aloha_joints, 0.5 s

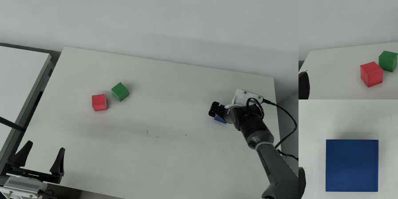R joints 8 112 -75 -12 37 28, 443 -259 60, 37 -9 -93, -21 -98 1, 89. L joints -2 0 0 -2 7 3, 185 294 194, 100 0 -6, -1 -100 -8, 89. Camera 144 -14 749, 41 7 -91, 18 -98 0
[-0.037, 0.007, 0.002, -0.029, 0.126, 0.047, 1.00, 0.141, 1.948, -1.313, -0.206, 0.647, 0.484, 1.00]

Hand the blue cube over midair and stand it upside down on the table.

[-0.037, 0.007, 0.002, -0.029, 0.126, 0.047, 1.00, 0.123, 2.048, -1.336, -0.229, 0.552, 0.498, 1.00]
